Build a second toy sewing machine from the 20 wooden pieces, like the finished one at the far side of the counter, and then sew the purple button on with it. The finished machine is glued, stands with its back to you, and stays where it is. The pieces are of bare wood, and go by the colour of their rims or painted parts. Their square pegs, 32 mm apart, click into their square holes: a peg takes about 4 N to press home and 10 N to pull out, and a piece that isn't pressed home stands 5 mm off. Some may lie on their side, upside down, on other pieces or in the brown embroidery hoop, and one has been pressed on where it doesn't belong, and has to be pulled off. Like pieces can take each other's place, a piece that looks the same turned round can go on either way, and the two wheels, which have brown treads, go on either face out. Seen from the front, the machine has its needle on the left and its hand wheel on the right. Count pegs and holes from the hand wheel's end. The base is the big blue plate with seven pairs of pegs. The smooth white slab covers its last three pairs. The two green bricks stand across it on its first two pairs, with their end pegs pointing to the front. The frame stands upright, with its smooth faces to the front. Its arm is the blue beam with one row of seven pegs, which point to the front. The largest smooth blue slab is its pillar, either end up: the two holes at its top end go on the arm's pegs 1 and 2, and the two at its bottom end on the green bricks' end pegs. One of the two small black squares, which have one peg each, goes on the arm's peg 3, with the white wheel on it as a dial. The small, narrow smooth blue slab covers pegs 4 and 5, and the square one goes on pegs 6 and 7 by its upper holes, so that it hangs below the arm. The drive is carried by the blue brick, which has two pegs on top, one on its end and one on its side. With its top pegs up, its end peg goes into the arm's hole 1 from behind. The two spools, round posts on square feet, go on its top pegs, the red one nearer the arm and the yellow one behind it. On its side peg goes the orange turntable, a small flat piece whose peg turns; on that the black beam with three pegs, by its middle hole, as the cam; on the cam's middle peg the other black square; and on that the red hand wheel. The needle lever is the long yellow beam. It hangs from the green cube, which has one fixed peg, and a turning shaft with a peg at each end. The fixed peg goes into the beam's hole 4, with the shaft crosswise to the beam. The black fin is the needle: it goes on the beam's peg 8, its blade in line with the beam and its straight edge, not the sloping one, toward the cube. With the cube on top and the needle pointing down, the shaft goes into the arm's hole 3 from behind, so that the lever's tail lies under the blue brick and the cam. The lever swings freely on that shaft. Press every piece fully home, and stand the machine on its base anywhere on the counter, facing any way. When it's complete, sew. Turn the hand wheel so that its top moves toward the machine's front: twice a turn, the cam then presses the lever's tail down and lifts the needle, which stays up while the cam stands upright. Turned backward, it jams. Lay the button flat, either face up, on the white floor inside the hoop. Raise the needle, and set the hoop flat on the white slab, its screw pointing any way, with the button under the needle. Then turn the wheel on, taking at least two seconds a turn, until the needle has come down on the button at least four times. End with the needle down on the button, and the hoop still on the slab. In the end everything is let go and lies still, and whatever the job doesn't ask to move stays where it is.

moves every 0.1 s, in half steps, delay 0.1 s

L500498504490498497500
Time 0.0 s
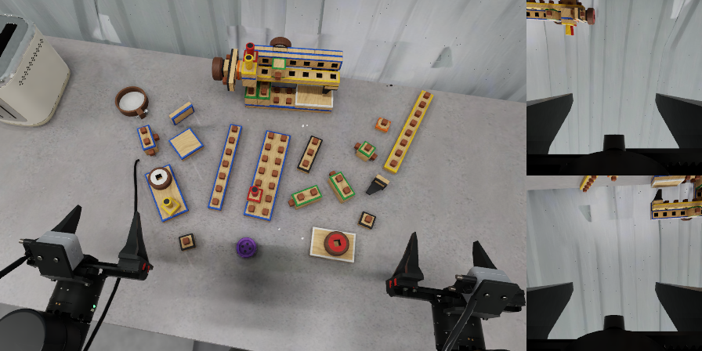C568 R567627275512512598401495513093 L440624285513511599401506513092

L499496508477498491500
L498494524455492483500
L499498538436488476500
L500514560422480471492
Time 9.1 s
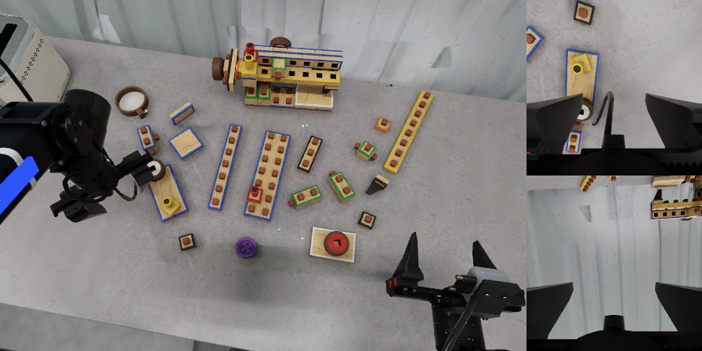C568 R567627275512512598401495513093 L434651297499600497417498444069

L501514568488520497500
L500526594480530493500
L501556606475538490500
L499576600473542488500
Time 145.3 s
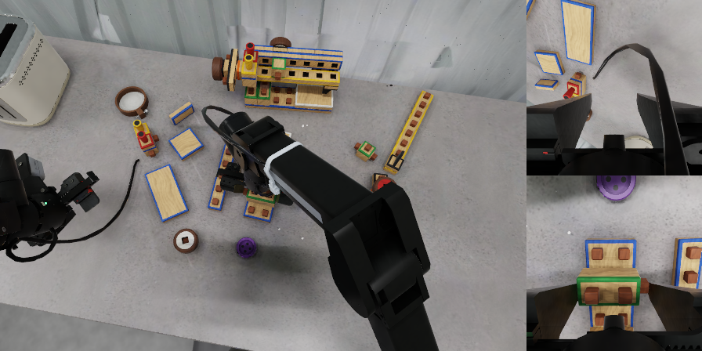C568 R497678308501600501403501524074 L418647294505591541420528447050

R500504500
R500504498
R500504500
R498504500
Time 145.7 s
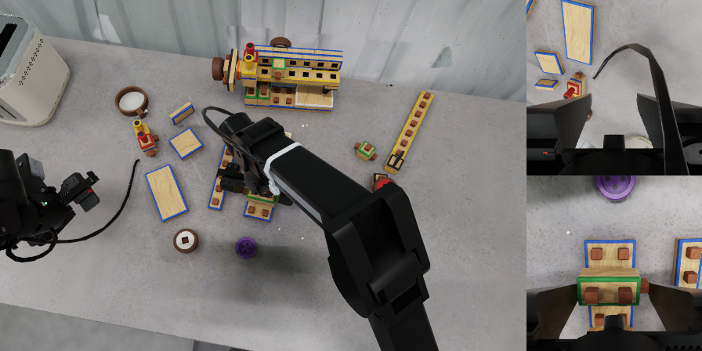C568 R497678308501600501403501524074 L418647294505591541420528447050

hold
R500504500
R500504500
R500506500
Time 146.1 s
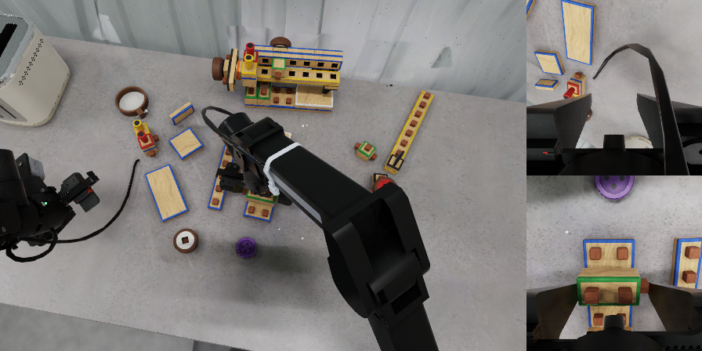C568 R496679308501600501403500524074 L418647294505591541420528447050

R502506500
R502504500
R502504500
R502504500
R502506500
R500506500
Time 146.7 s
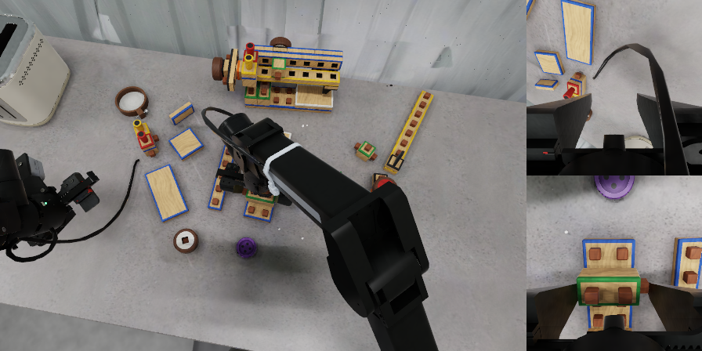C568 R496679308501600501403501524074 L418647294505591541420528447050

R500508498
R500506498
hold
hold
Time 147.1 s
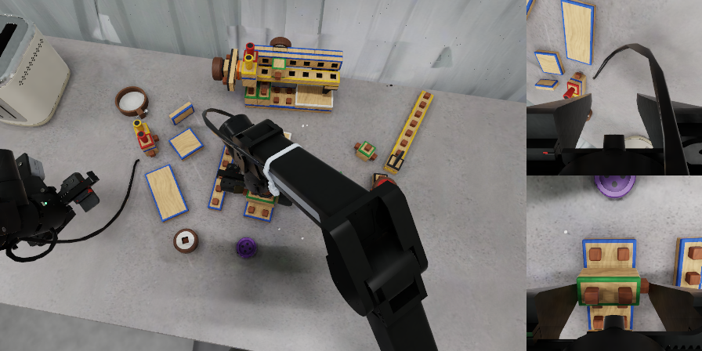C568 R497680308501600501403501524074 L418647294505591541420528447050

hold
R502510494496498498490
R505520490
R509526487494500498490
R511532483492502497490
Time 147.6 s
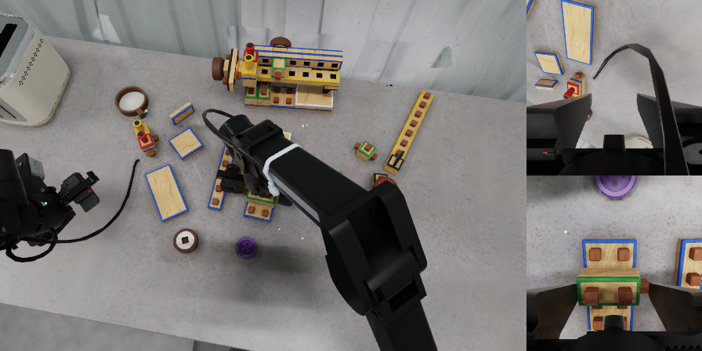C568 R497681308501600501403501524074 L418647294505591541420528447050

R515538479490502495490
R516544475488500495490
R515538477490500495490
R515536477488500495490
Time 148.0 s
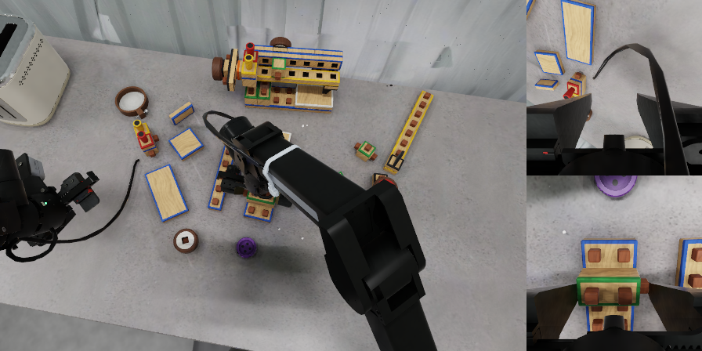C568 R497682309501600501403501524074 L418647294505591541420528447050

R515536477488500495490
R515536477490500495490
R515536477490500495490
R515534477490500495490
R515534477490500495490
R515534477490502495490
R513534477490500495490
R515534479490500495490
R505514492496500498490
R496494502502500502490
R498496500500500500519
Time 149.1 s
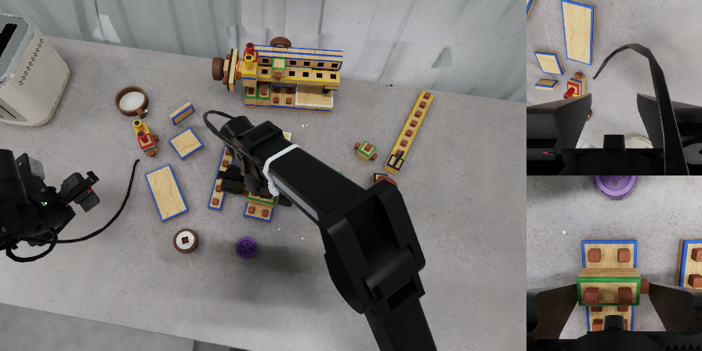C568 R497682309501600501403501524074 L418647294505591541420528447050

R500500500500500500519
R500480500500500500516
R498460500
R525428512500514500500
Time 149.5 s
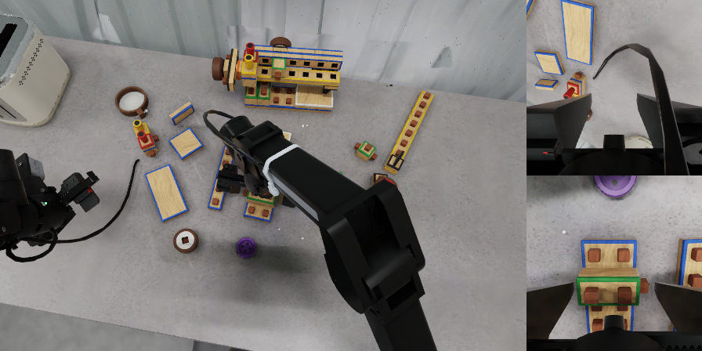C568 R497681309501600501403501524091 L418647294505591541420528447050

R554404523500530502500
R602424533500556502500
R637454537500574502500
R650494526498582502500
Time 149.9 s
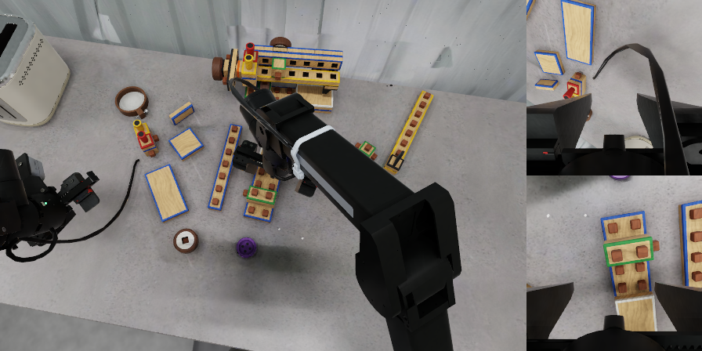C568 R509668314501600502410500545091 L418647294505591541420528447050

R650510520498584502500
R627530512500574502500
R607542507502566504500
R560544502502542504500
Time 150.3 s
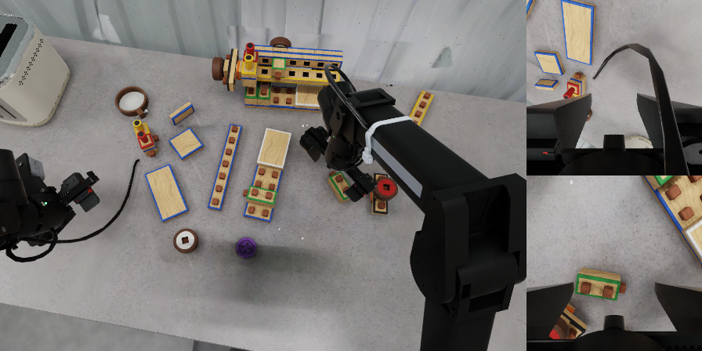C568 R537672316502600498443502582091 L418647294505591541420528447050

R526536504504522504500
R500520504504508502500
R496508500
hold
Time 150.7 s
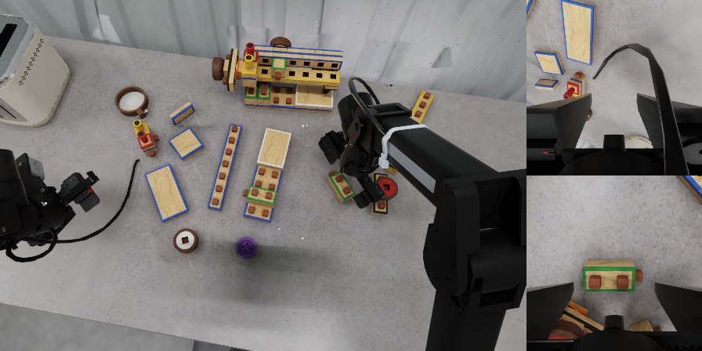C568 R543678317501600500454500589091 L418647294505591541420528447050

hold
hold
hold
hold
hold
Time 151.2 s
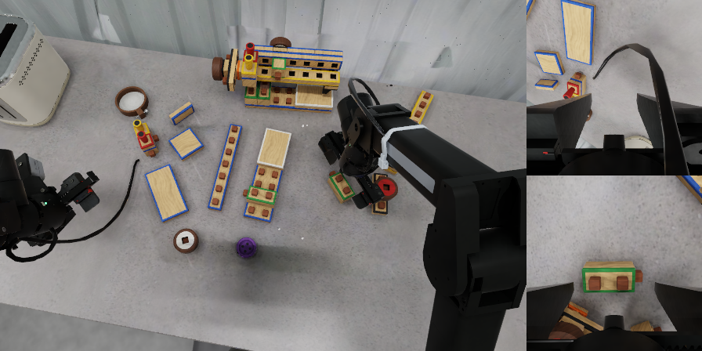C568 R543678317501600500455500589091 L418647294505591541420528447050

hold
R500512500
R502526500
R502538502
R502544502
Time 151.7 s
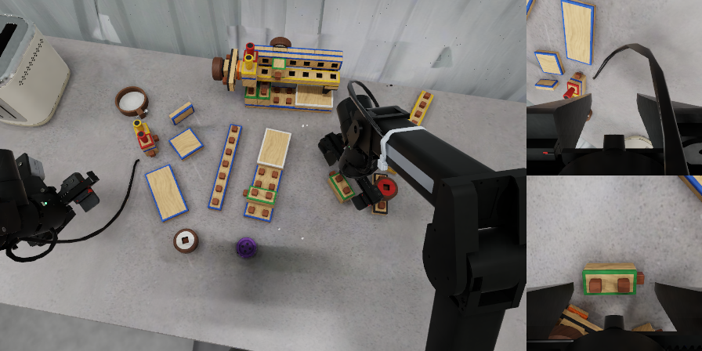C568 R543680316501600500455500589091 L418647294505591541420528447050

R504536500
R504526500
R502516500498498500460
R502510500498498500460
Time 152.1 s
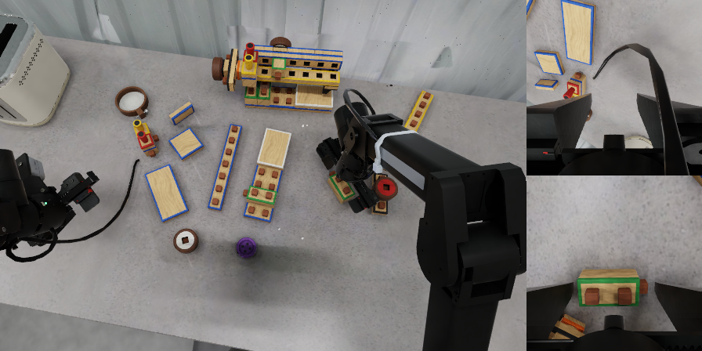C568 R543685317500600501455500589085 L418647294505591541420528447050

R502506500498498500460
R502504500500500500460
R502504500500500500460
R504506500498500500460
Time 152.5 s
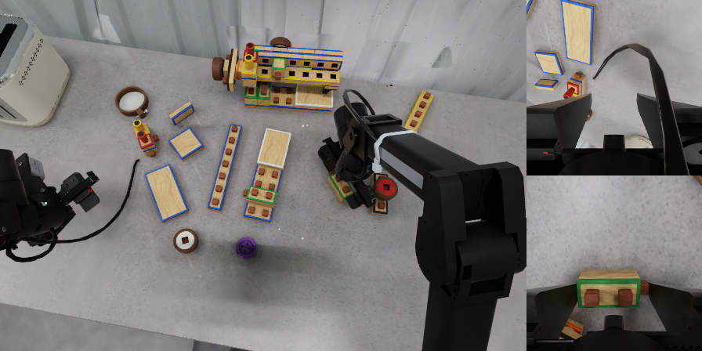C568 R543686317500600501455500589074 L418647294505591541420528447050

R504504498
R502504498
R502504498
R502504500
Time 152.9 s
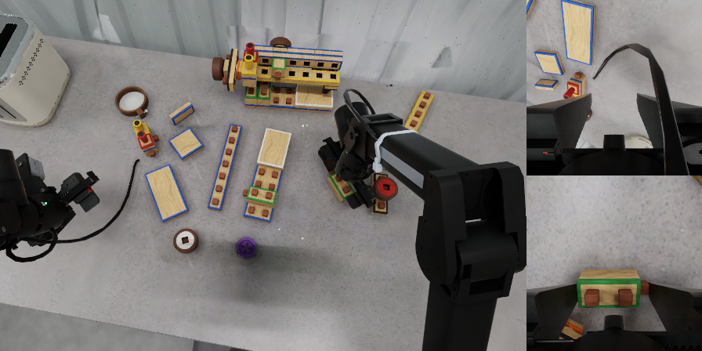C568 R543686317500600500455500590074 L418647294505591541420528447050

R502504498
R502504498
R502504498
R502504498
R500482500
R500460502500500500490
R501416492502496500490
R503376486504490502490
R484356471504478502490
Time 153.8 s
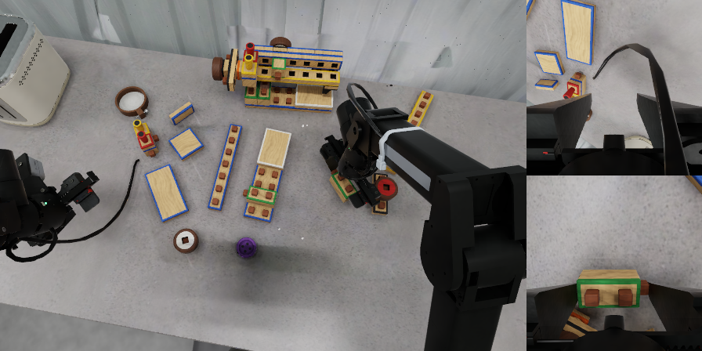C568 R543678316500600499454501589074 L418647294505591541420528447050

R463360452500470500490
R426380439500458500490
R400396436502448500490
R378434440502440502490
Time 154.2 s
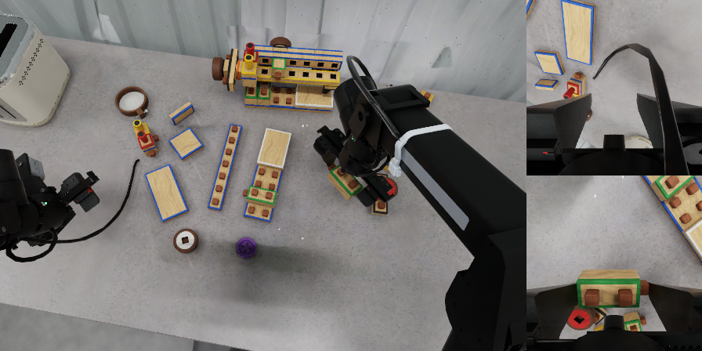C568 R535655307500600500437500578074 L418647294505591541420528447050

R368462445502438502490
R365504461504440502490
R366532473504442502490
R389574495502452500490
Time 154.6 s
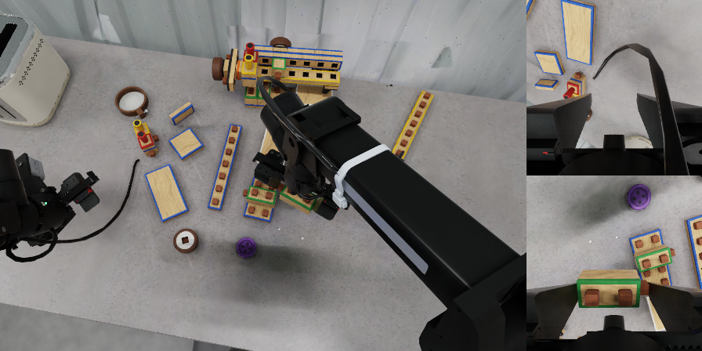C568 R510652297500600500412500548074 L418647294505591541420528447050

R409594514502460500490
R444594526502474502490
R468582528502484502490
R481552523504492504490
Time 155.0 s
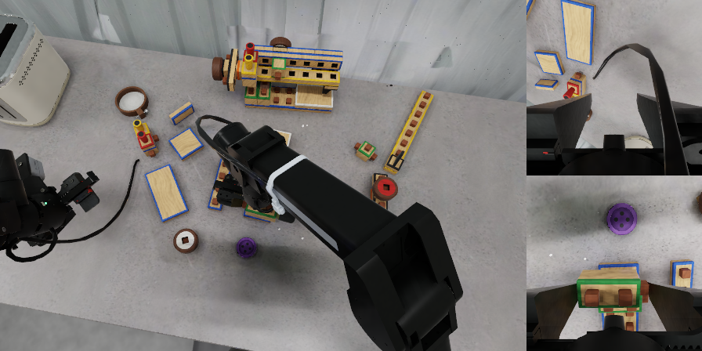C568 R496671298502600498404502526074 L418647294505591541420528447050

R487534515504498504490
R491510509
R492500507
R494492504
